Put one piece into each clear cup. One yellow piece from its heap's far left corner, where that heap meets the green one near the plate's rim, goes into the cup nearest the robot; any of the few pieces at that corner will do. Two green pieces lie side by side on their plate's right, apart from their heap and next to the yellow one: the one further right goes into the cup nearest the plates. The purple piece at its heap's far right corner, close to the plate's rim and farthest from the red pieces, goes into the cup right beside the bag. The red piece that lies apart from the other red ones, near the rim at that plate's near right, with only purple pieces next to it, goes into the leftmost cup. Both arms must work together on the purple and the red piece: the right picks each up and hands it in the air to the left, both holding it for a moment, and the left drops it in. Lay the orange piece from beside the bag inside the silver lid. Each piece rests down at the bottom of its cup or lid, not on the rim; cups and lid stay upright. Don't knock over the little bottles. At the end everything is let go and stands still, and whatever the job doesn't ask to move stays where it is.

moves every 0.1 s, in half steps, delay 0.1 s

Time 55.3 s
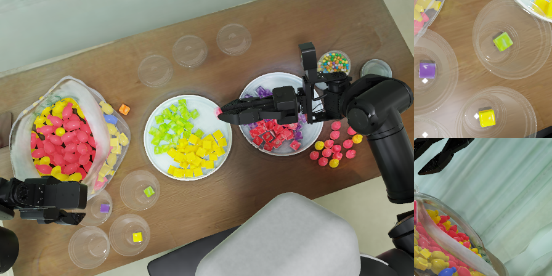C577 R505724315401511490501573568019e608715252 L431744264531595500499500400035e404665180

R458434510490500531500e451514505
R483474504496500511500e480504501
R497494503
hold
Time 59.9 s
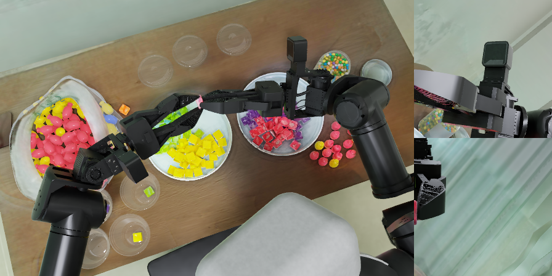C577 R497712316401491490487576563020e603716255 L498713317583513555536563431019e431706197

R500500500500500500510
R501502503
R501502503
R501502503
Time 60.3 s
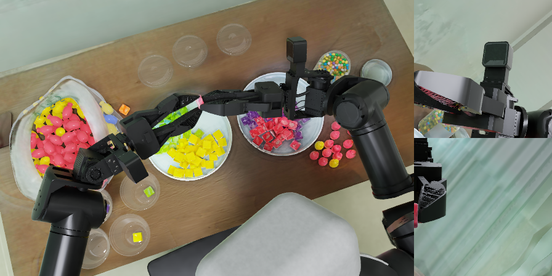C577 R497712316401491489486576563031e603716255 L498713317583513555536563431019e431706197

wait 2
R503500503 L498500499
R505500504 L494500498
R506500502 L493500497
R506498502 L491502496
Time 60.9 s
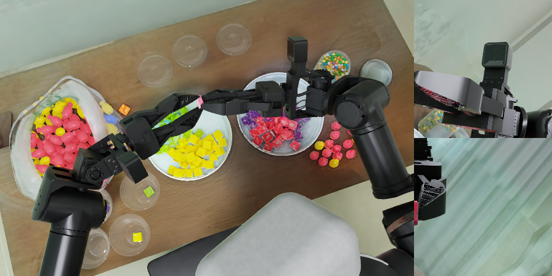C577 R498712316401491490486576563031e603716255 L497712317583513555536563431019e431706197

R506498502 L491504496
R507498503 L489504496
R507498503 L490504494
R506500502 L491504495
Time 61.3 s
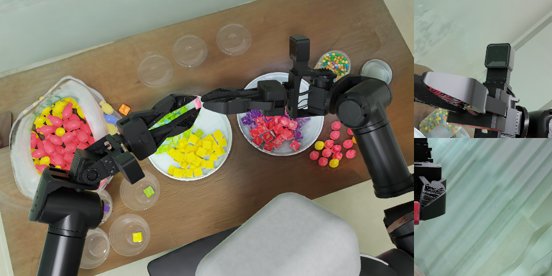C577 R499712317401491490487576563031e604716255 L496712316583513555536563431019e431706197

R506500502 L491504495
R506500502e514494503 L491504496
R507498503e516494504 L491504496
R504502500 L493502495
